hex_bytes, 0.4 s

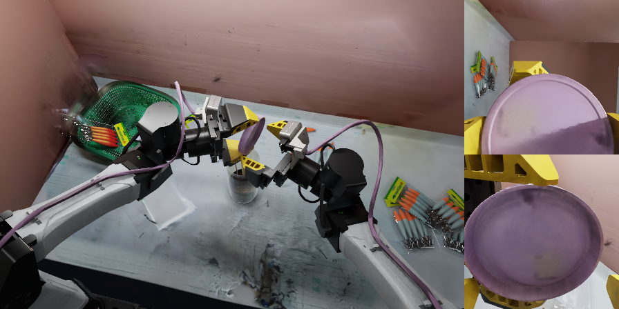R 57 518 321, -80 1 61, 61 1 80, 94. L 38 495 331, 98 5 21, 4 -100 5, 88. Camera 799, 0 87 50, 100 0 0

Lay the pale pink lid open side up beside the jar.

82280281D7F77FD80400181A7FF7FA80081B80B827
